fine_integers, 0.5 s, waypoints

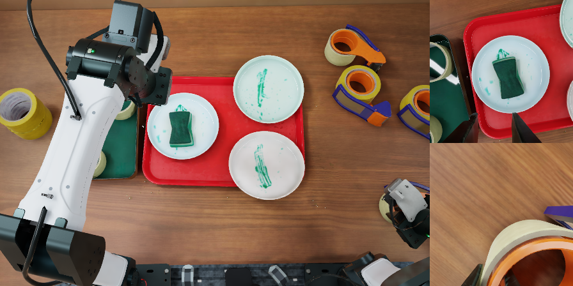R 145 -362 47, 33 22 -92, 65 -76 5, 16. L 365 168 247, 34 -9 -94, -20 -98 2, 25. Camera 27 36 890, 33 1 -94, 0 -100 -2
14464,-36166,4683,-27953,-10579,-5961,1600,36508,16768,24738,30269,-3028,5391,2546

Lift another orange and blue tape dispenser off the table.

15108,-35362,9365,-27746,-10165,-5759,0,37263,15640,24676,28195,-5676,7812,1604
